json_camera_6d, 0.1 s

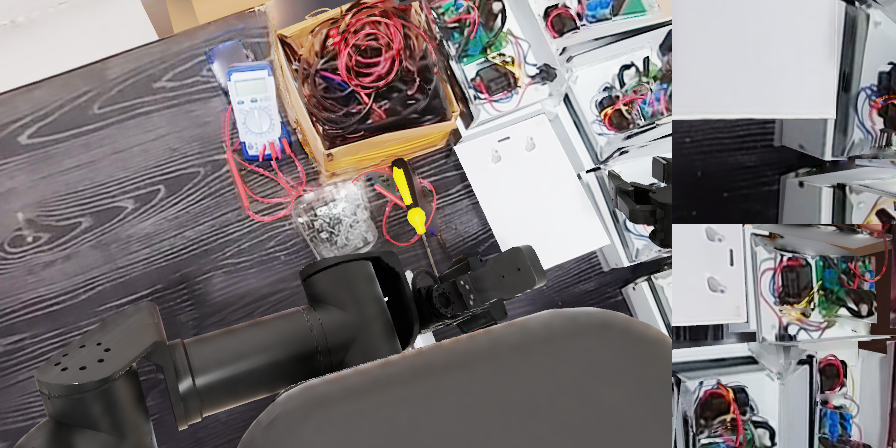R 352 -56 753, -19 -44 88, 96 -28 7, 49. L 237 80 873, 70 -10 70, 37 90 -24, 2. Camera 939, 0 -24 -97
{"right": {"position": [0.352, -0.056, 0.753], "rotation": [-0.217, -0.855, -0.472, 0.958, -0.280, 0.066], "gripper": 0.049}, "left": {"position": [0.237, 0.080, 0.873], "rotation": [0.608, -0.425, -0.670, 0.366, 0.899, -0.238], "gripper": 0.002}}

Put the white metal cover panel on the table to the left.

{"right": {"position": [0.352, -0.056, 0.753], "rotation": [-0.217, -0.854, -0.472, 0.958, -0.280, 0.066], "gripper": 0.050}, "left": {"position": [0.238, 0.075, 0.853], "rotation": [0.598, -0.417, -0.684, 0.364, 0.902, -0.231], "gripper": 0.000}}
